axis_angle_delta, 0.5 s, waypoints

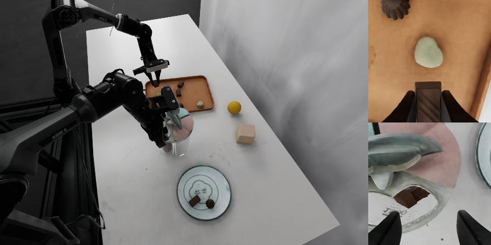R 318 -106 178, 29 1 -96, 5 -100 0, 45. L 367 243 58, 4 -31 -95, -99 -11 -1, 20. Camera 282 -425 681, 18 54 -82, 95 -32 0

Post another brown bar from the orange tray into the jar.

right position: -0.1 -10.7 -3.2; rotation: -0.08 0.03 -1.00 36.1; gripper: 4.6
left position: -3.8 -14.9 9.8; rotation: -0.11 -0.76 -0.63 12.6; gripper: 0.8
